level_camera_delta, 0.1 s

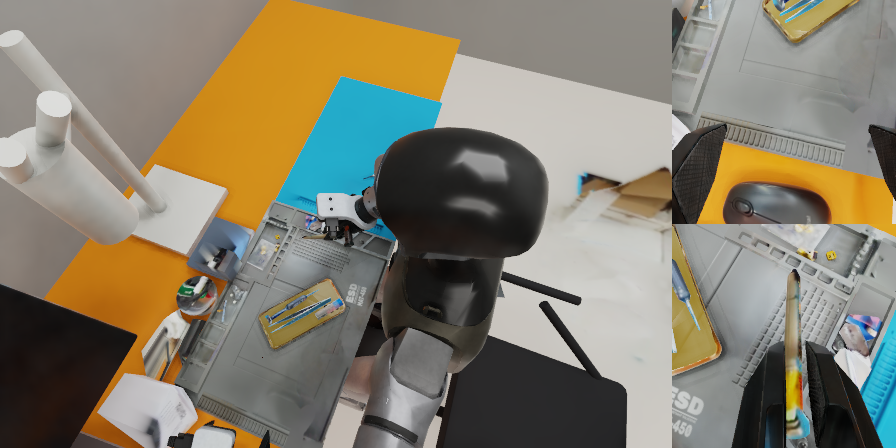R -21 659 312, -64 76 -6, -10 -1 99, 10. L -149 621 -28, 11 74 67, 99 0 -16, 81. Camera 746, -1 89 45, 100 1 0

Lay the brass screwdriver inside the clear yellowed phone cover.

R478509432501474494496 L500500500500500500501
